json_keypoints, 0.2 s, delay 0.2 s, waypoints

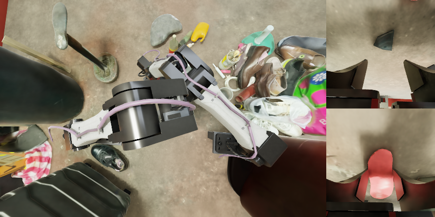R 295 81 14, 11 10 -99, 69 -72 0, 57. L 59 -17 75, 0 0 -100, 35 -94 0, 87. Camera 67 5 741, 11 5 -99, 7 -100 -4
{"right": {"points": [282.2, 68.3, 133.0, 268.8, 108.3, 14.3, 322.2, 52.7, 14.5]}, "left": {"points": [58.4, -16.6, 194.6, 77.5, -66.7, 74.8, 39.8, 33.2, 74.5]}}

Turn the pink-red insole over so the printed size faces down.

{"right": {"points": [281.0, 66.2, 131.4, 280.6, 90.0, 12.4, 305.7, 63.6, 12.6]}, "left": {"points": [58.2, -15.5, 194.9, 77.5, -67.0, 75.6, 38.7, 32.3, 74.1]}}
